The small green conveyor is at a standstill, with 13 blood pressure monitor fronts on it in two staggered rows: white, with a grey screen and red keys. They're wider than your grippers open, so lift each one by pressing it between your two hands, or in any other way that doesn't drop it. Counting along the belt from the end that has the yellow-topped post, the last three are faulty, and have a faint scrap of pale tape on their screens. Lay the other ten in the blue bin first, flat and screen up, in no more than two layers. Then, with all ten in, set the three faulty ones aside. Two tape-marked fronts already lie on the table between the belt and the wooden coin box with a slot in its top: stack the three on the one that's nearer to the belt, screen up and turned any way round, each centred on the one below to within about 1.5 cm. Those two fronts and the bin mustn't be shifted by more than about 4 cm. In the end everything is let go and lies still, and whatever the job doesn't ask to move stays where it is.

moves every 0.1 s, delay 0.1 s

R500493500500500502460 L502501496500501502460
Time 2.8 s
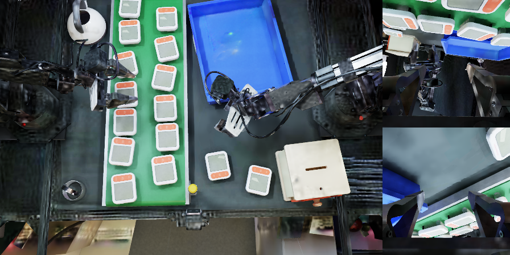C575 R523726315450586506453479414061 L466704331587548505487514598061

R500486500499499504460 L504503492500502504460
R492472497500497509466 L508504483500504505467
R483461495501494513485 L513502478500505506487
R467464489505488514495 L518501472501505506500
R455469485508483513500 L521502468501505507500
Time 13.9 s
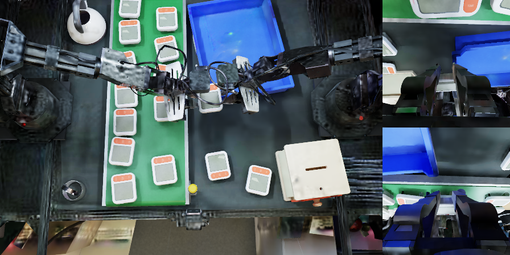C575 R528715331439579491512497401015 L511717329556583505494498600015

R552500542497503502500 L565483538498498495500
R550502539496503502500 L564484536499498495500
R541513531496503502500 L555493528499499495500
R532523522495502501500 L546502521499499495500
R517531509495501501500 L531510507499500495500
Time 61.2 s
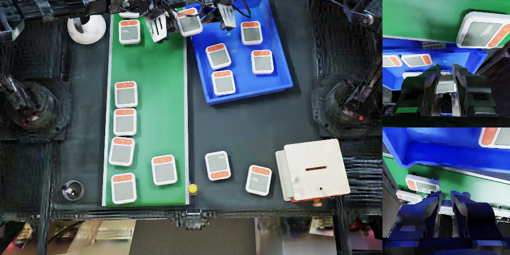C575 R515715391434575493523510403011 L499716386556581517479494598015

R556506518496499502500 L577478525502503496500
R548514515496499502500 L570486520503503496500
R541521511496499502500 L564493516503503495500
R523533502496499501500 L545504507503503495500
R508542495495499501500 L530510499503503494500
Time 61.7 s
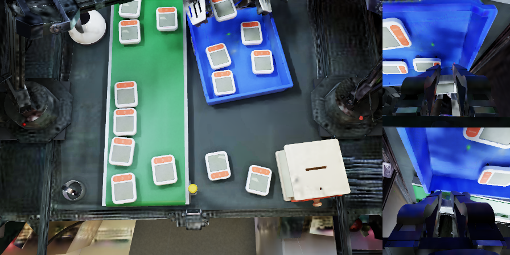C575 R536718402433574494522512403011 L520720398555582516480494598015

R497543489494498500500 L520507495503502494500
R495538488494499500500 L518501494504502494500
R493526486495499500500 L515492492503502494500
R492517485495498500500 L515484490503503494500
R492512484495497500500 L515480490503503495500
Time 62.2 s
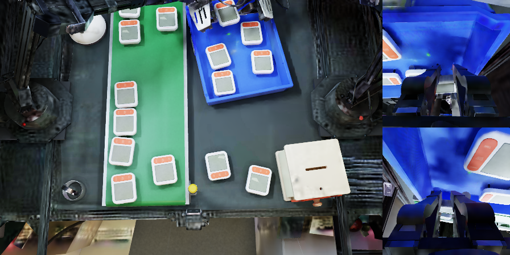C575 R539728404432574494521512403011 L523730400555582517479494598015

R492511484495498500500 L514479490503502495500
R492511484495498500500 L514480490503503495500
R492511484495497500500 L514479490502502495500
R492511484495497500500 L514479490502502495500
R492511484495497500500 L514480490502503495500
R492511484495497500500 L514479490502503495500
R492510484495497500500 L514479490502502495500
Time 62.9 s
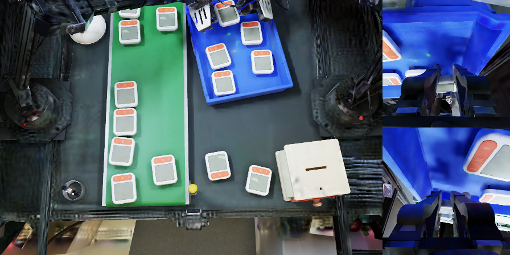C575 R539729404432574494521511403011 L523730399555581517479494598015

R492516486495498500500 L514484492503503495500
R491522487495498500500 L515488493503503495500
R491526488495498500500 L514494494503503495500
R492529486495498500500 L515496492503503495500
R492529485495498500500 L515496492503503494500
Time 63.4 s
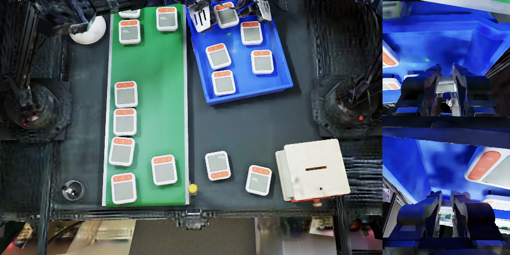C575 R538734405433574494521512403011 L522735400555582517480493598015

R492528485495498500500 L516496491502502494500
R494526485495498500500 L515493491502502495500
R496524486496499499500 L513492491502502495500
R503516491496501498500 L507490493502502497500
R511509496496502497500 L501490496501502499500
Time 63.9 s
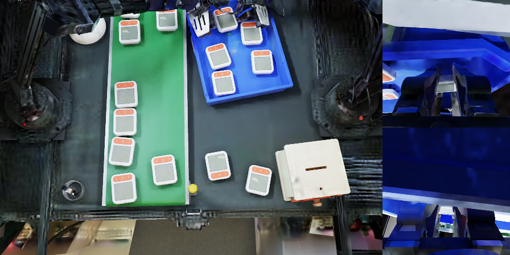C575 R538739405432574494521512403011 L522740400555582517480494598015

R509505498497498494500 L496480495501499499500
R506501499498495491500 L491470495502496498500
R495501497500496489500 L487452495504497492500
R487504494501498487500 L484441495506500486500
R479507489501498490500 L481438495505501486500
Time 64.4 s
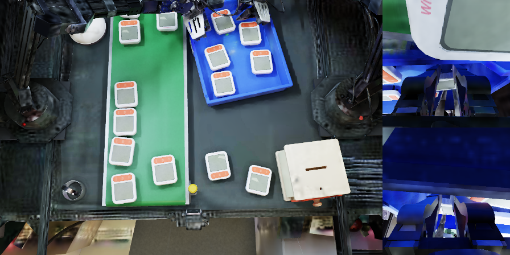C575 R539739406442581493522508403011 L516736397556581518478494597015

R477507489501497495500 L477443497503500489500
R483507492500498498500 L481454499503499493500
R488509493 L486464498503499495500
R494511493498500498500 L494473498502500496500
R498512493497499498500 L499478500502501497500
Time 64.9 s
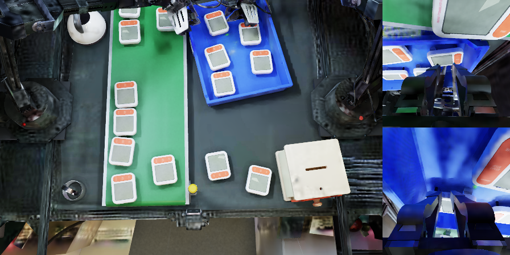C575 R531738404445583496524511404011 L508725395561577519477494597015

R503507494497499498500 L501480501502501497500
R507504496497499498500 L502480502503500496500
R507491496497499498500 L503477503503500496500
R507478498 L503474502503500496500
R507460499 L503474501503500497500
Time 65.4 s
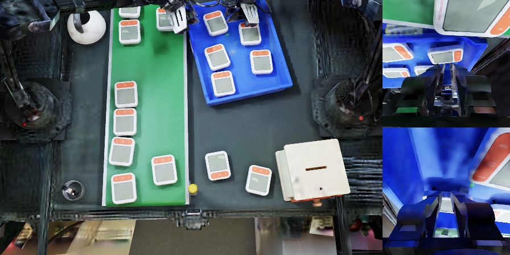C575 R532736403446584494525509404011 L508723395562576519477494597015

R507450499 L503473500502500497500
R501456482497500500500 L497475485502501498500
R496469467495501500500 L492478468
R487487446492501500500 L485484446501503499500
R482500429490500499500 L481489431500504500500
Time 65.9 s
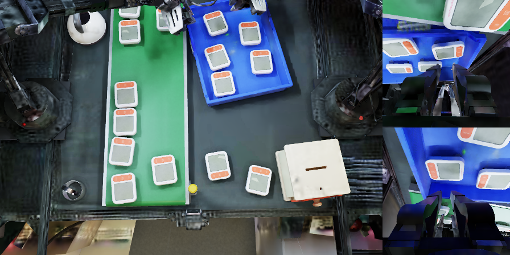C575 R532715395444583493522506403011 L503718387561576520476494597015

R480507420488500499500 L477491424500504500500
R480508418488500500500 L475493423500504500500
R481509419488501499500 L474495423501504501500
R481509419488501499500 L473495424501505501500
R481510419488501499500 L473497424502506501500
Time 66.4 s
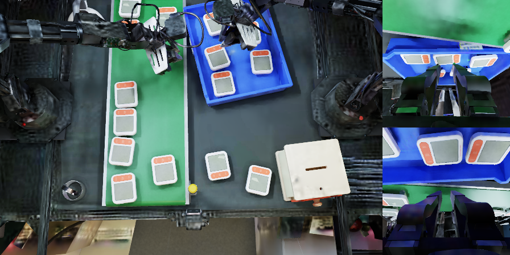C575 R522714362443580481520491402011 L492717354560578516477498597015

R482510420489502499500 L472498425502506501500
R482510421489502499500 L472499425501506502500
R482510420489502499500 L472499425502506502500
R482510420489502499500 L471500425501505502500
R483511421490502499500 L471500425501506502500
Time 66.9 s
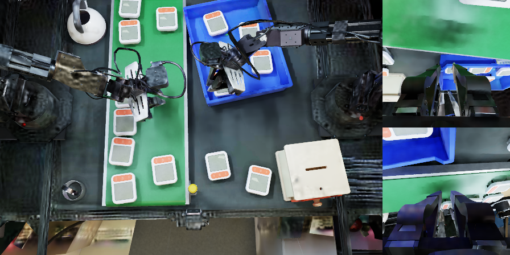C575 R512713327440574471517477404011 L481717321558580513479499598015

R483513421490502498500 L471500425501506502500
R482514422490502498500 L471501426501505502500
R481513425491501498500 L473501428501505502500
R480513428491502498500 L477499430501504501500
R480519440493502498500 L485504441501503500500
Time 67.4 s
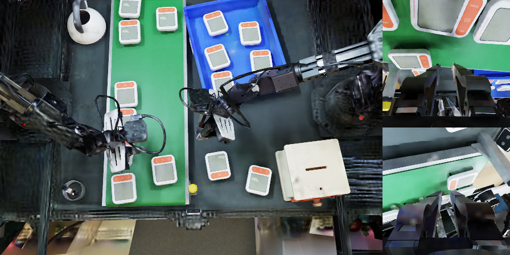C575 R504714294438568462514461409011 L468718289555583509484500599015

R480523450495501499500 L492509451501503500500
R482532471 L505516472
R483537486 L514520486
R487536495 L517520495
R489534498 L517518498
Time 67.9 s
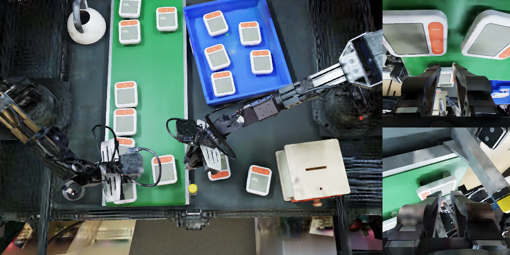C575 R497721280437566459514457411011 L467726278554584509486499599015

R491529499 L515514499
R493527499 L513511498
R496520500 L509505498
R499516501 L507500497
R501514502 L506497497
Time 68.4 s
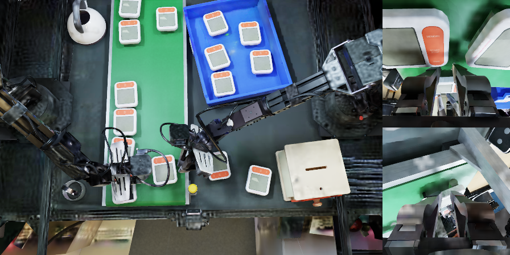C575 R493727279437566459513456411011 L471732278554584509486499599015

R502514501 L505497497
R502513502 L505497498
R502509501 L505497498
R501506501 L504498498
R501503501 L502499499
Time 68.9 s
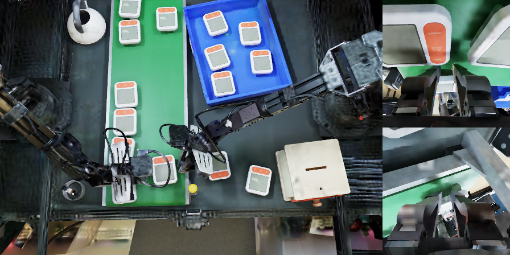C575 R493730280438567459513457411011 L472731277555583508486499599015

L501498500
L500500500
hold
L507500501
R501501501 L515499502
R501501501 L515500503
L512500502
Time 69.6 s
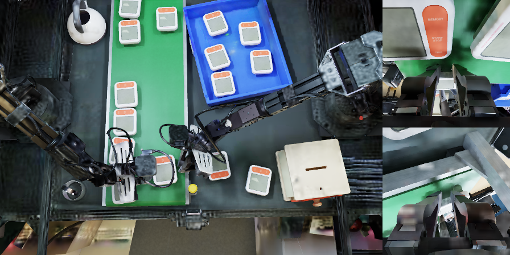C575 R493730280438567459513457410011 L475731278555583509486499599015

L508500501
L509500502
R498498502 L511497504
R496497504500502501500 L513495506499499498500
R493490506500503502500 L510490508500499497500
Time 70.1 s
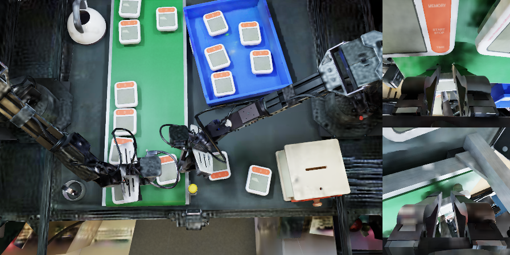C575 R494731280439567459513458410011 L477732277555583508488499599015

R490485508500504502500 L508485510500498496500
R490476508500504503500 L508477510500498497500
R489465507500503504500 L508469508500498497500
R496456515500502506500 L514464516
R504453523500501507500 L521461523498499499500
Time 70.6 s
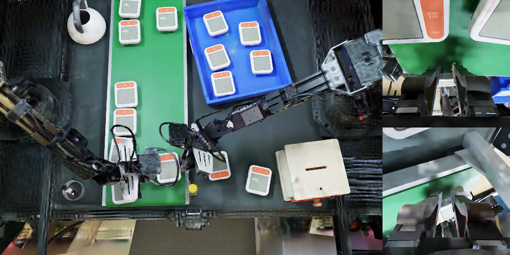C575 R494728281439569460510457410011 L477726279555583509488498599015

R516462538500502506500 L533469539498498500500
R525475549499503505500 L541478550497496500500
R531483556498504505500 L546485557497496500500
R533487557497504504500 L547487558497496500500
R534489555497504504500 L548488557497497500500
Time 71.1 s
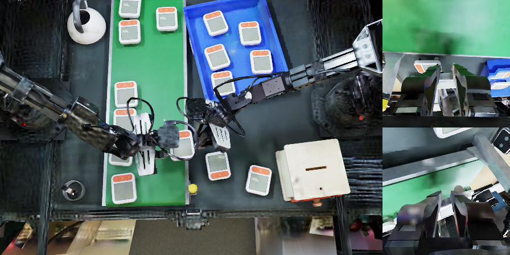C575 R507719299437566460515459410011 L490718297551585508489497599015

R535491554497504504500 L548490556497497500500
R535492553497504504500 L549490556497497500500
R535491553497503504500 L548490555498497500500
R534492553497503504500 L548489556498497500500
R534491553498503505500 L548489555498497500500
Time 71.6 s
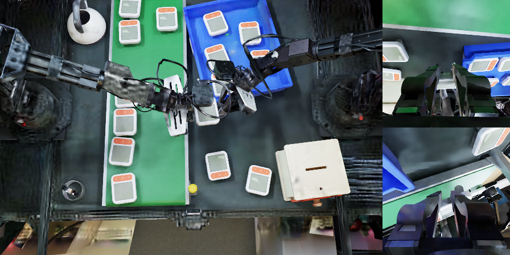C575 R524719323435564460514458410011 L507717321546589508488498599015

R534494550498502505500 L547490553498498500500
R532495547498502504500 L545490550498498499500
R524500538498502504500 L538495539
R519505528498501504500 L532499530498499498500
R510510514498500503500 L524504516
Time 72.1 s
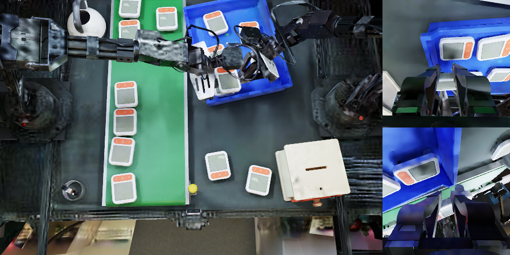C575 R537720343431562462513459410011 L520718340541591507485499599015

R503513506497500501500 L518505510499500496500
R498509499 L512500503500500496500
R497504496497500501500 L511494501500500495500
R496499496497500502500 L510489500500500495500
R496498496497501501500 L510488500500500495500
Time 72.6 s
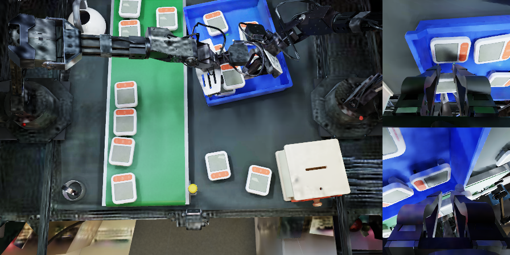C575 R540724347431561461514459410011 L523723344539592507485499599015

R495498496497501501500 L510487500500501495500
R495498496 L510488500500500495500
R495498496 L510488500500500495500
R495498496 L510488500500500495500
R495500497 L509493502500501495500
R494501498498501501500 L509498504500501494500
R494508498497501501500 L509504504500501494500
R493512497498501502500 L508509503500500495500
R493515496497501502500 L508510502500500495500
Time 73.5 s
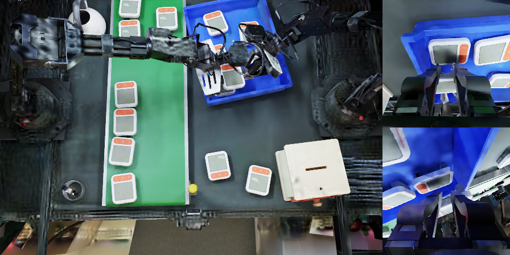C575 R541728348432562461514459410011 L523727344540591506486499599015

R493514496497501502500 L508509502500500495500
R493511496497501501500 L507506501500500495500
R494509496497502501500 L506506500500500496500
R498505497497501500500 L500503500500500498500
R502502496 L495503498499500501500
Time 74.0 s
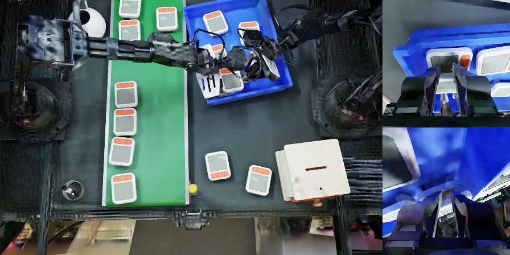C575 R541733348431562462514459410011 L523733345540591506486499599015

R505492499498498500500 L494494498499497500500
R509486501498495500500 L494487498499494500500
R508476502499496500500 L493474497500496499500
R505468502 L494461495
R496464493501498500500 L487454486500501496500
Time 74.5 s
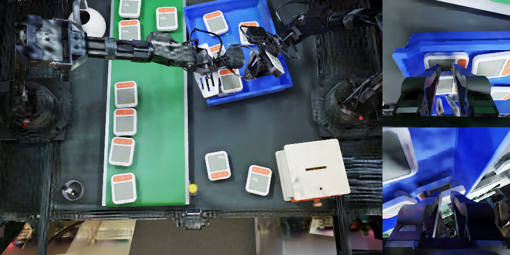C575 R543727348434562458517457411011 L521729345537592508481499598015

R489463486503499499500 L479453479500501495500
R475473471505498498500 L467463464500502493500
R464483459508497497500 L457476454501502492500
R455492451509497497500 L449487445501503491500
R451494447510497497500 L445491442501504490500
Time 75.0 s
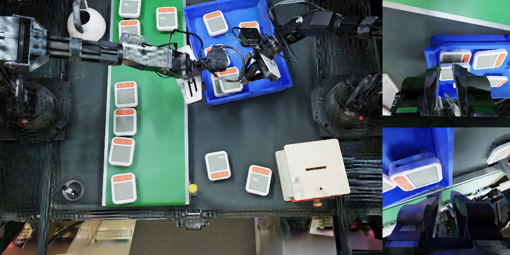C575 R533717336437568462516463408011 L507717332545589510480499598015

R449495446510498497500 L442494441501504491500
R448498445510498497500 L441496442502505491500
R447499445511499497500 L440497443502505493500
R447498446511499498500 L440497444502505493500
R448497446511498499500 L440499446502505495500
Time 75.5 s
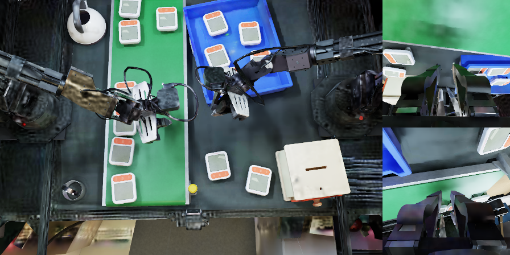C575 R514716315441575471514474405011 L485715310555583510481501598015

R448496446511498500500 L440501448503505496500
R447496445512498501500 L440501448503505497500
R447496444512498501500 L439502448503505498500
R447494442512498502500 L439502449503505499495
R447495443511499502500 L438502450503504500495
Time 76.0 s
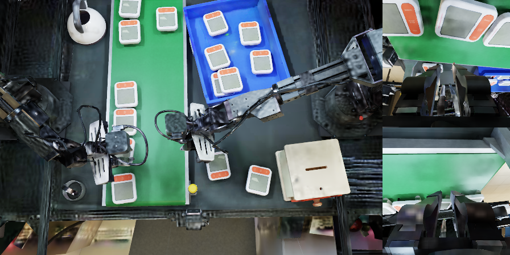C575 R493716291443580482512487402011 L461714285561579508484502599014

R450495445510499503500 L444503454503503500500
R453496449509499502500 L450504455502503500500
R461506461506499502500 L468513466
R467514470503500502500 L483523478
R475520482 L499529491
